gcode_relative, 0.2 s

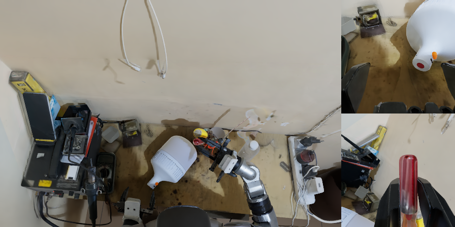R 267 -60 278, 49 85 19, 73 -52 45, 18. L 148 133 96, 90 -20 -38, -21 -98 0, 81. Camera 10 32 1117, 39 -1 -92, -1 -100 0

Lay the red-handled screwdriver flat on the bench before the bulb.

T1 G91 G1 X-2.7 Y3.7 Z10.1 A-0.7 B1.2 C2.6 S0.0
